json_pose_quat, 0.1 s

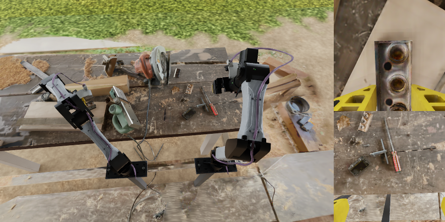R 269 -270 303, 44 2 -90, 2 -100 -1, 94. L 370 489 72, 11 -30 -95, -90 -43 2, 32. Camera -198 22 935, 50 -2 -87, -5 -100 -1
{"right": {"position": [0.269, -0.270, 0.303], "rotation": [0.009, -0.974, -0.009, -0.226], "gripper": 0.094}, "left": {"position": [0.370, 0.489, 0.072], "rotation": [0.096, 0.834, -0.527, 0.129], "gripper": 0.032}}

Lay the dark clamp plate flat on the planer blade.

{"left": {"position": [0.371, 0.490, 0.051], "rotation": [0.092, 0.834, -0.528, 0.130], "gripper": 0.000}}
